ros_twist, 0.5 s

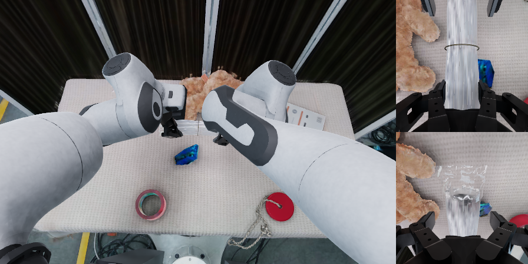R 512 -19 177, -2 34 -94, -100 -6 0, 83. L 503 103 176, 2 -34 -94, -100 -6 0, 43. Camera 192 6 911, 38 4 -93, 13 -99 1

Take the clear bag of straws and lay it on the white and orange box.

right_twist: {linear: {x: 0.000, y: 0.001, z: 0.000}, angular: {x: 0.00, y: 0.00, z: 0.00}}
right_gripper: {position: 0.002}
left_twist: {linear: {x: 0.000, y: 0.000, z: 0.000}, angular: {x: 0.00, y: 0.00, z: 0.00}}
left_gripper: {position: 0.003}
